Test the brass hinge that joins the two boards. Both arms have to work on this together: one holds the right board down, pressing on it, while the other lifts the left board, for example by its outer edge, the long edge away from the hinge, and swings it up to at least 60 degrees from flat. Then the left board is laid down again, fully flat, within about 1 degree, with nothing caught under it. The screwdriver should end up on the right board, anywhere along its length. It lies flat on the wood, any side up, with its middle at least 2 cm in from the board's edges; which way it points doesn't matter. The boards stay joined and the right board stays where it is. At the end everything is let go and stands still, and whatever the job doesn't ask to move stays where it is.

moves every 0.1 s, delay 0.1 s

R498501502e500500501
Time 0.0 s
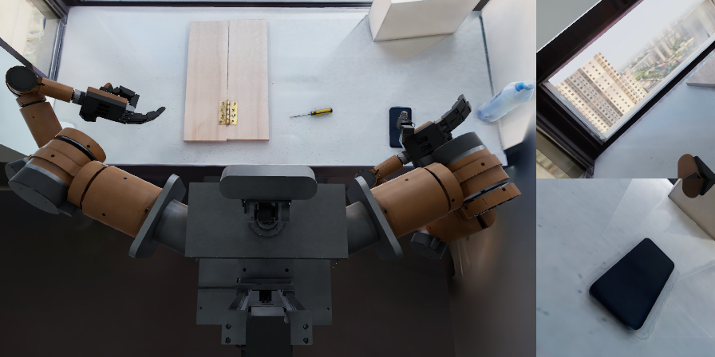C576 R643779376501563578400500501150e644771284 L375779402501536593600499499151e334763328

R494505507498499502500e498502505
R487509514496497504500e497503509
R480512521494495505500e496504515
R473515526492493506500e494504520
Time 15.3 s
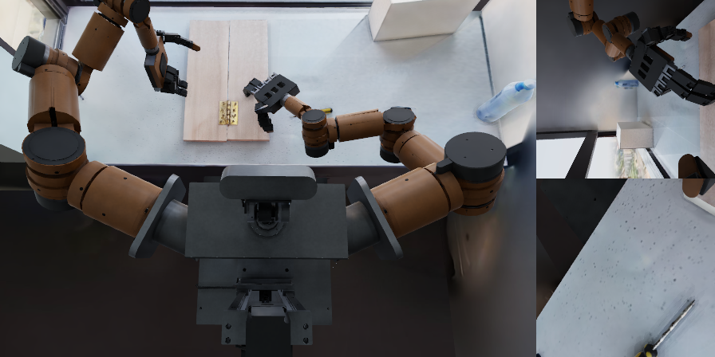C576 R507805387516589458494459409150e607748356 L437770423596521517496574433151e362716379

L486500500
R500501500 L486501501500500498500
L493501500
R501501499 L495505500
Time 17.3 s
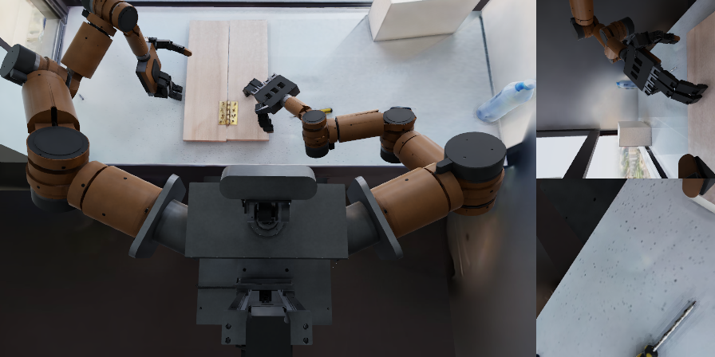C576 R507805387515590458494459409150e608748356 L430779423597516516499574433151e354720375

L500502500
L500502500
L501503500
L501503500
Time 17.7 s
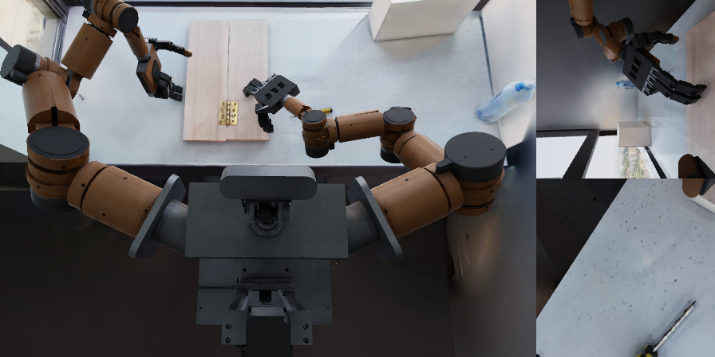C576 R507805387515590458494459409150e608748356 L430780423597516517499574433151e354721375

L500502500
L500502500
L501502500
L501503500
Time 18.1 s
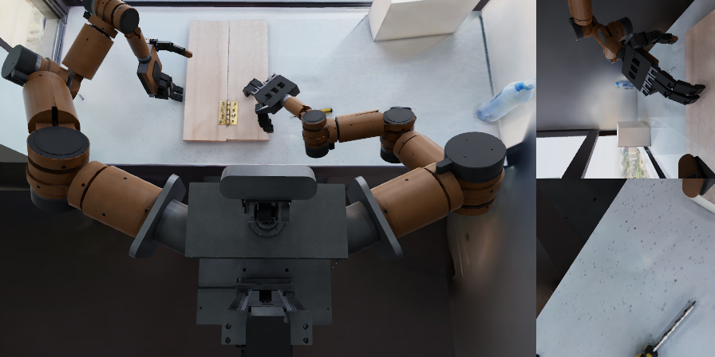C576 R507805387515590458494459409150e608748356 L430780423597516517499574433151e354721375

L500502500
hold
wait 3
L506501500500499499500
L512501500
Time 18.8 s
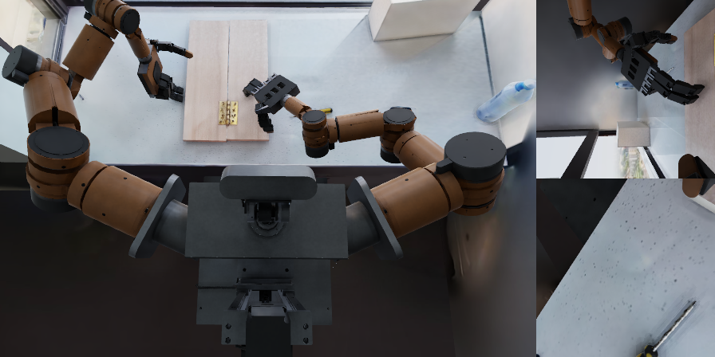C576 R507805387515590458494459409150e608748356 L431781423597516517500574433151e355722375

L509501500
L507499500
L510498500
L510494500
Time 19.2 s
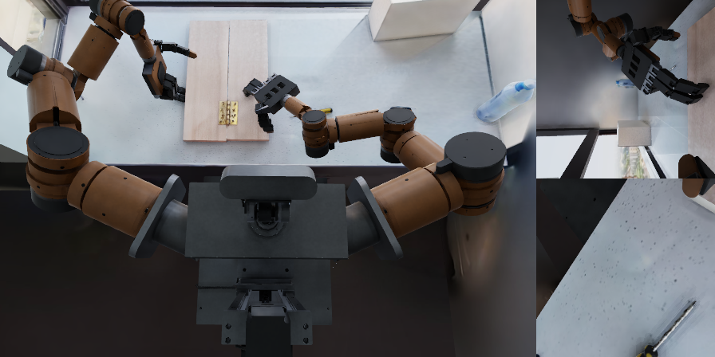C576 R507805387515590458494459409150e608748356 L435781423597516518500574433151e358722376

L508490500
L507486500500500501500
L507483500
L507483500500500502500
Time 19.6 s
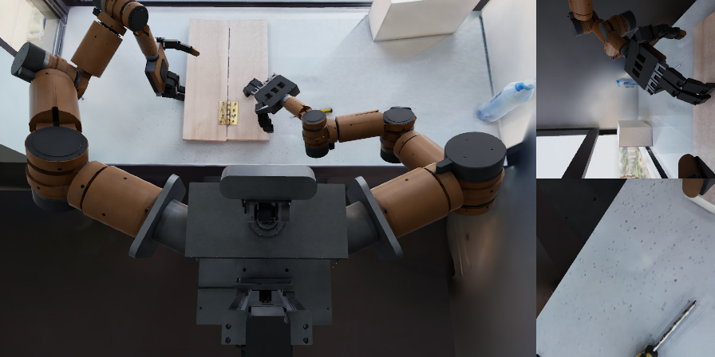C576 R507805387515590458494459409150e608748356 L438777423597517518499574433151e361720377

L507484500
L508485500500501501500
L507486500500501502500
L505491500
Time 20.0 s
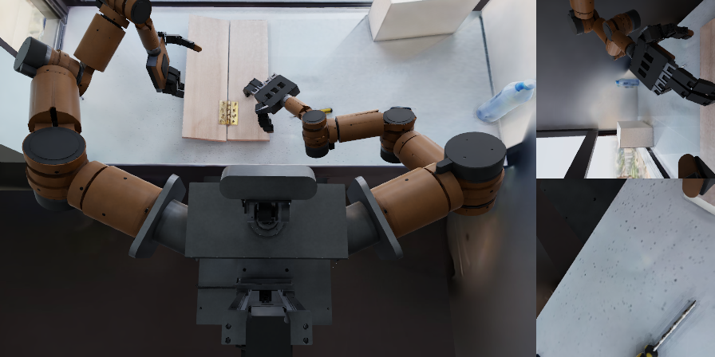C576 R507805387515590458494459409150e608748356 L440770423596520517497574433151e365717379

L502497500
hold
hold
L493494500501500498500
L485488500501500496500
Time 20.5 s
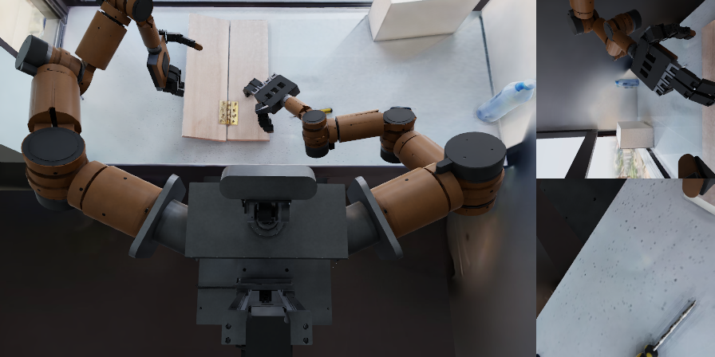C576 R507805387516590458494459409150e608748356 L440768422597519517497574433151e364716379

L483493501500499496500
L485499501500499496500
L486500500500500496500
L490500500
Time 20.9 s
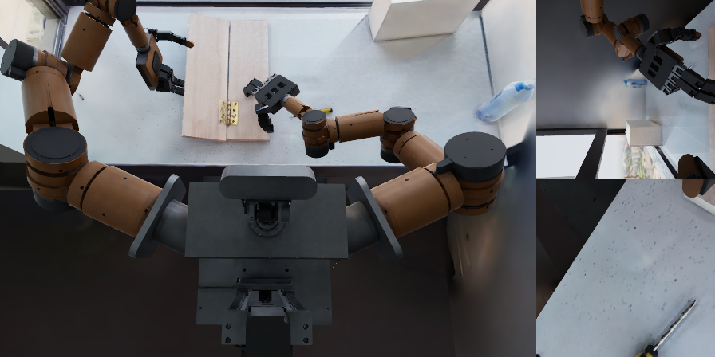C576 R507805387516590458494459409150e608748356 L434766423598513518502574433151e356716377

L490502500500500497500
L488504500500500495500
L485506500500499495500
L489504500500500497500
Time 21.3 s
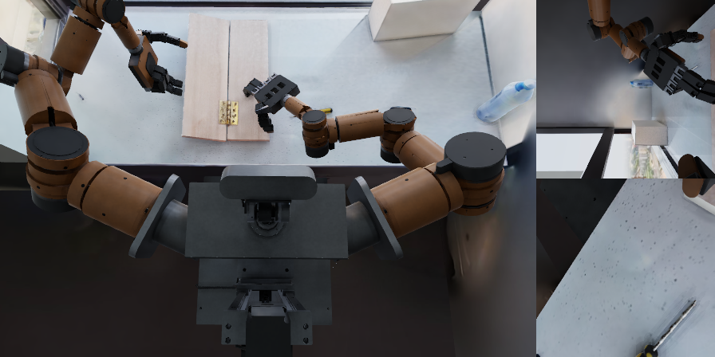C576 R507805387516590458494459409150e608748356 L429767423598506518507574433151e348717374

L490506500500500496500
L490508500500500493500
L488510499500500493500
L494510500500499492500
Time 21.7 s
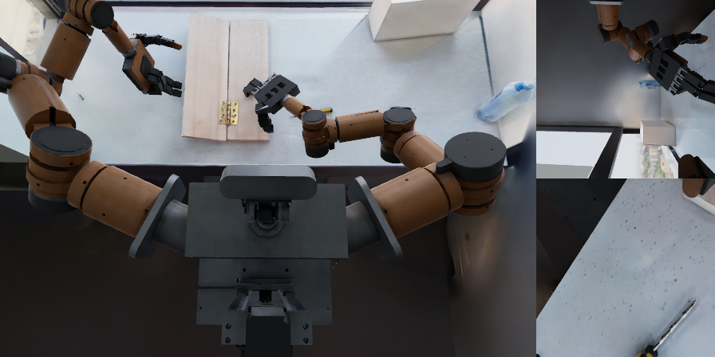C576 R507805387516590458494459409150e608748356 L425769423599498517513574434151e342719371

L498510500499499492500
L503504499499500494500
L507498500500500495500
L507489500500500496500
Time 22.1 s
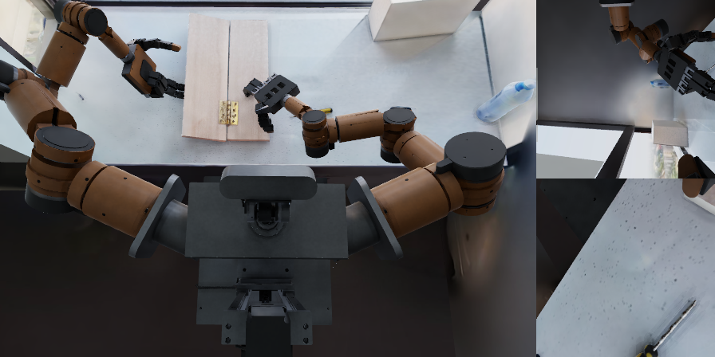C576 R507805387516590458494459409150e608748356 L426771423598487518522571433151e338722368

L506483499
L506476500501500497500
L507470501501500495500
L509472501
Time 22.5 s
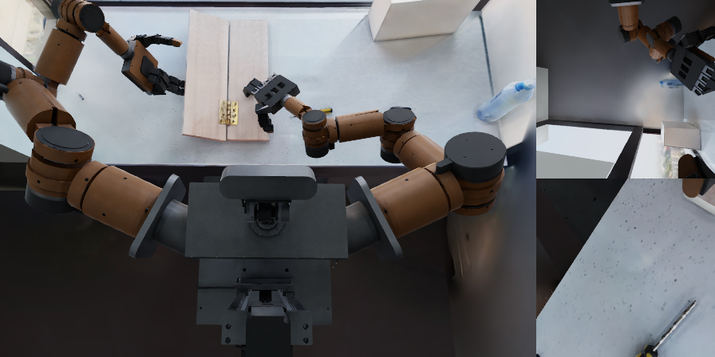C576 R507805387515590458494459409150e608748356 L429761422597482518525570433151e338720369

L512475501
L515476500
L516477500
L518479500
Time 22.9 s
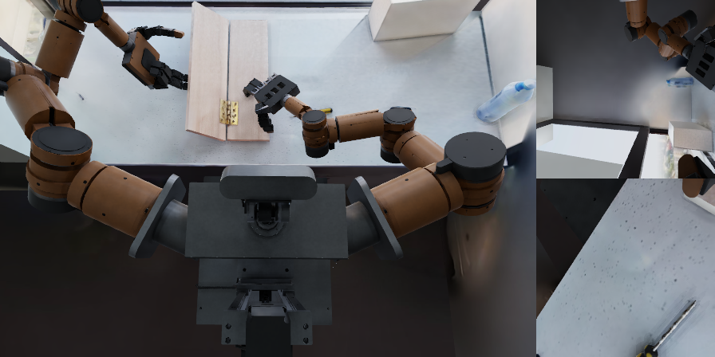C576 R507805387515590458494459409150e608748356 L433752423597482518526570433151e342717371

L520480500
L521481500
L522482500
L515487500
